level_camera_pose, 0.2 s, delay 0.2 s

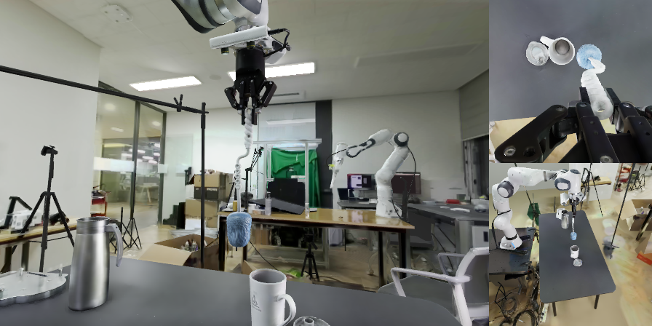R 10 -151 577, -1 100 0, -91 -1 41, 23. Camera 344, 0 -8 100, 100 -1 0
R502462394499600500409499541023

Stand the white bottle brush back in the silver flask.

R489458395499600499409499541000
